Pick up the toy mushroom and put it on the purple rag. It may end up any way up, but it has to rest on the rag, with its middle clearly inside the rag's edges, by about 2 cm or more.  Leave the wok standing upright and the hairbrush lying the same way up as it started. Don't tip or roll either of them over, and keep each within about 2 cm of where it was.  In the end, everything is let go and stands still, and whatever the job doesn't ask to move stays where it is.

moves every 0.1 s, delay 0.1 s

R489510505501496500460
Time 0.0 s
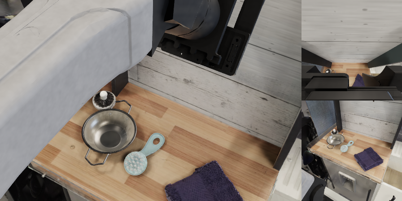C551 R518594346536567565588500452074

R478519509501493500460
R473527508499491501475
R469539504496491502500
R468542506497490502509
R464543506497489502500
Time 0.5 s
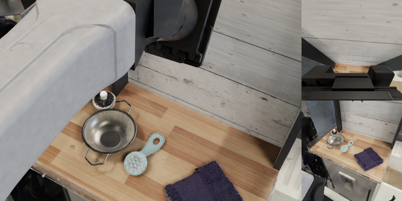C551 R511597351531563571592499461035

R474534501497493502500
R474534501497493502500
R471535503498492501500
R465540505497490501500
R474536499496493502500
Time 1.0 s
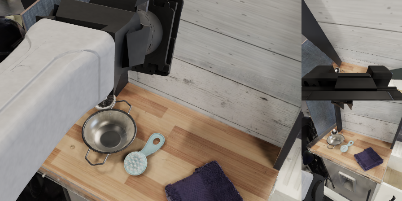C551 R499607357521561577597499474033

R476537499496494502500
R474540502496493501500
R469545502495491501500
R475544498493493501500
R480542496492495501500
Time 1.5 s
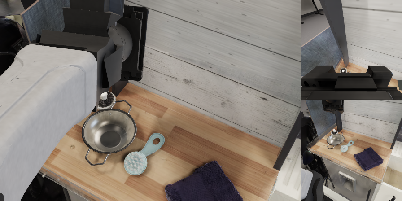C551 R488615362511558581599500487033

R483537496493495501500
R484535496494496501500
R487535494493497501500
R488533493493497501500
R490531492493497501500
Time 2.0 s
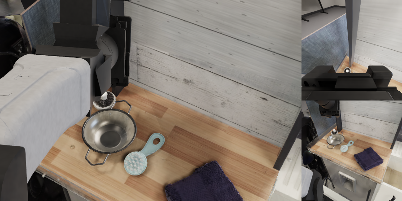C551 R483620364506557582600500493033

R490530492493497501500
R490529492493497500500
R489530492493497500500
R491529491494498500500
R494527490493499500500
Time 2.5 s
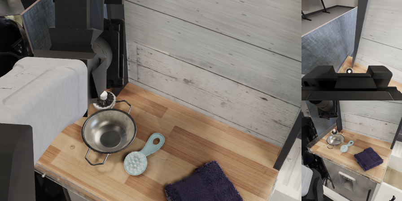C551 R480622365504557582600500496033

R496526489493499500500
R497524489493500500500
R498524489493500500500
R498523489493500500500
R499520491494500500500
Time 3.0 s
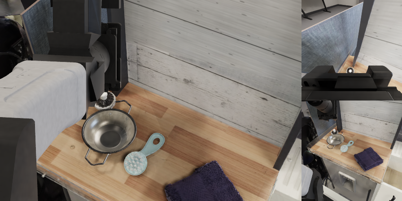C551 R479626364503559580600500497033

R499511495497500500500
R500504497
hold
hold
hold
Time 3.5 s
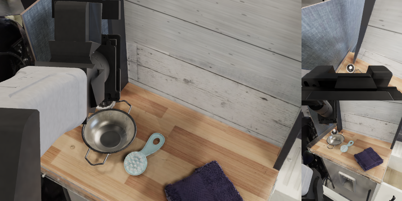C551 R479629363503562579600500497033

R499511507
R499520514
R498527514
R498526510
R498518508
R499512508
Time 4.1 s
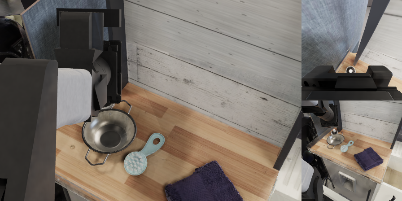C551 R478637368503562579600499497033

R499511506
R499510505
R499510504
R499509504
R499509504
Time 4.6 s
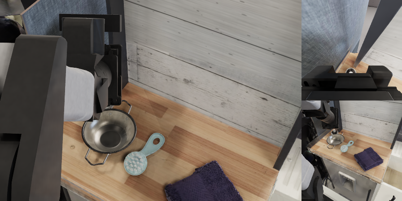C551 R478641370503561579600499497033

R499509504
R499507502
R499505501
R499502501
hold
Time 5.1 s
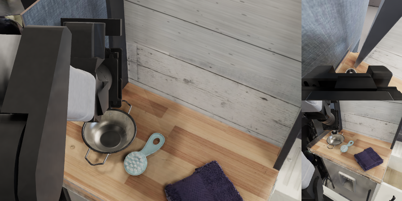C551 R478643371503562579600499497033

hold
hold
hold
hold
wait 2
R500499501500500500467
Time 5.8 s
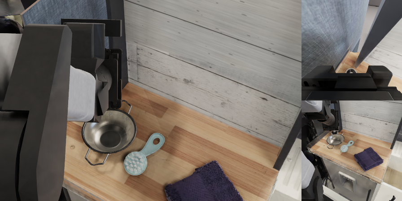C551 R478644371503562579600500497033

R500499501500500500467
R500499501500500500481
R500499501500500500489
R500499501500500500489
R500499501500500500489
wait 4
R499498502
R498498502
R499493504502500500490
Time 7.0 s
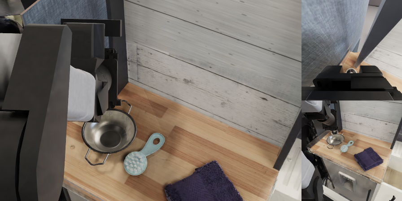C551 R478644371503562578600499497011

R499489506503500500490
R500490505503500500490
R500490505503500500490
R500491505503500500490
R500490505503500500490
R500490505503500500490
R500490505503500500490
R500491504
R500492503
R500494502
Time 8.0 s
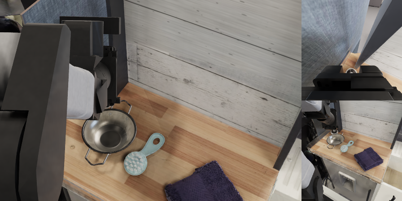C551 R477643372503561579600499497011

R500494502
R500495502
R500497501
hold
hold
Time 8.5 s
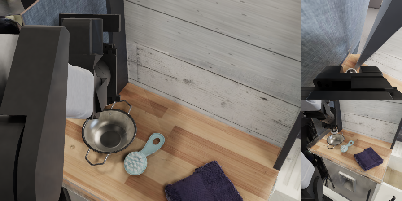C551 R477641372503560580600499497011

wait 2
R500492500
R500483500
R500469501
R500460503
R508457496502501500490
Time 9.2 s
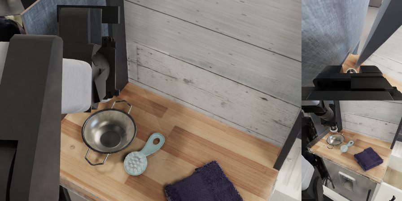C551 R477634371503561579600499497011

R517459487502502500490
R525475477501506500490
R533489473501509500490
R533502470499510500490
R532516462494511501490
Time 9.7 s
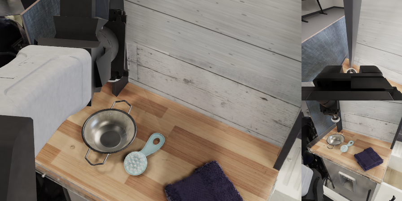C551 R486617366511555583599500487011

R531523458492511502490
R531522459493511502490
R531520460495511502490
R530520460495511502490
R528522460494511502490
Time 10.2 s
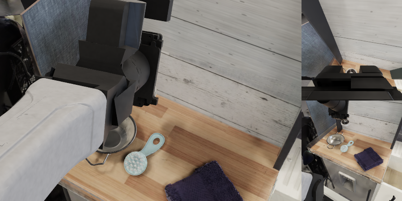C551 R500618352526556579595500469011

R526525461494510502490
R526526461494509503490
R525528461494509503490
R523531462494508503490
R521533464494508503490
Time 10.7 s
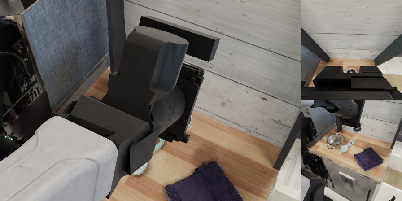C551 R513621338540556572588500452011

R518533467494507503490
R512528475495504503490
R508525479496502503490
R506525482497502503490
R505526482497502503490
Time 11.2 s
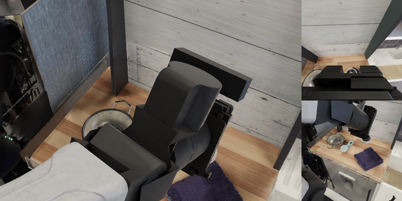C551 R521626329547558567582499443011

R503526483496501504490
R501524485496501504490
R500522487496500504490
R499524487496500504490
R499524487496500504490
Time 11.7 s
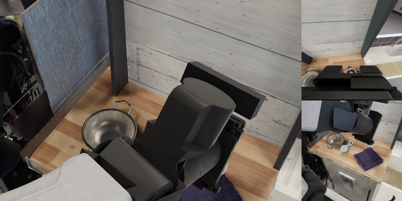C551 R525627326551557565579499439011

R498525487496500504490
R497524488496500505490
R496523490495499505490
R494522492495498505490
R494522493496498505490
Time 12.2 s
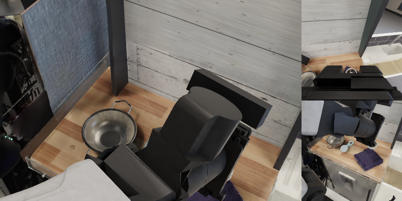C551 R526628324552557564578499437011

R494521493496498505490
R494521492496499505490
R494518493496499504490
R496511496498499502490
R498505498
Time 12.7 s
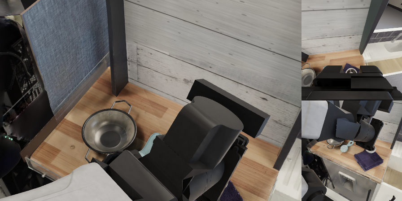C551 R525633323549561562579500438011

R499502499
hold
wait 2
R501505500
R500509500
R499513499
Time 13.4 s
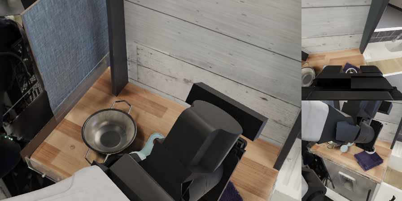C551 R525635323549560563579500439011

R499513498
R499509499
R500507500
R500507500
R500509500
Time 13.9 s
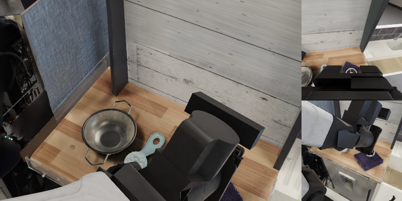C551 R525638323549561563579500439011

R499508499
R499505499
hold
hold
hold
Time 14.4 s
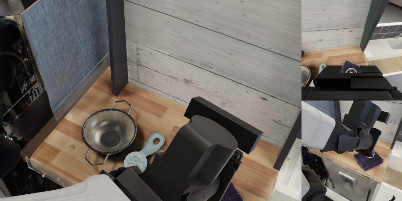C551 R524640322548561562579500439011

R500500500500500500531
R500500500500500500531
R500500500500500500527
R500500500500500500505
hold
hold
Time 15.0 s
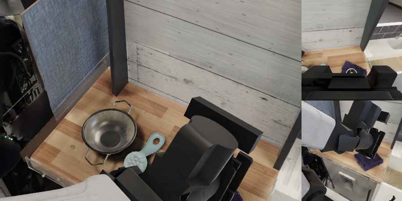C551 R524640322549561562579500439042

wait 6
R504485504503500497500
R507471507506500494500
R507451508506500494500
R507434508505500495500
R510440510506500494500
R511455511507500493500
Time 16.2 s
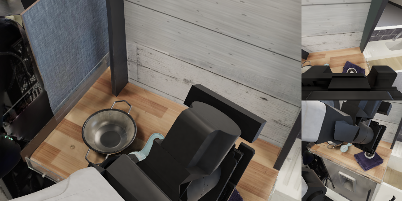C551 R525628323550559564579499439042

R505478506504500497500
R502488503
R503487503
R503487504502500498500
R503489503
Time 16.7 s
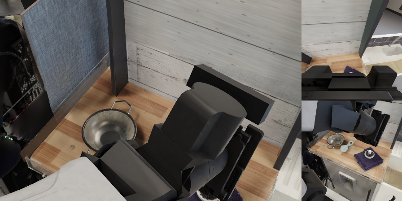C551 R526625324551557565579499439042

R502494502
R500497501
hold
hold
hold
